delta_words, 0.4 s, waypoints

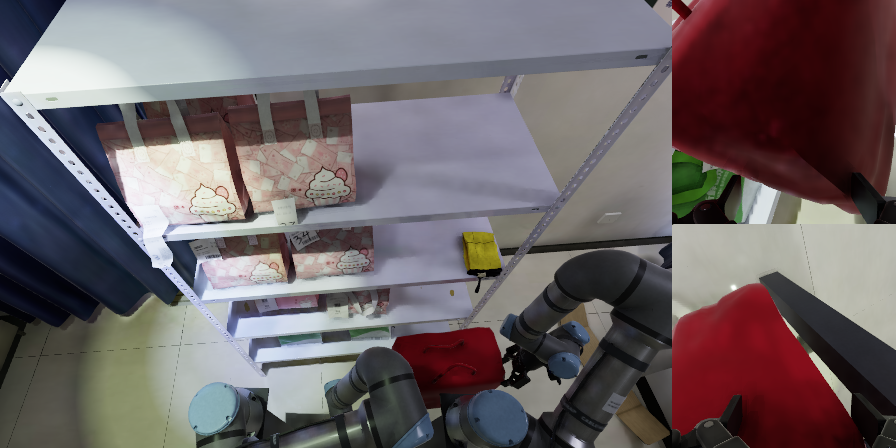R 523 1407 284, -53 82 -21, -24 -39 -89, 88. L 171 1448 252, 41 69 59, 41 45 -80, 88. Camera 2126, -3 83 55, 100 4 0

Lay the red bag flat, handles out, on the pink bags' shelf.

R left 5 up 80 near 9 tipaway 1 tipleft 2 L right 2 up 82 near 3 tipaway 1
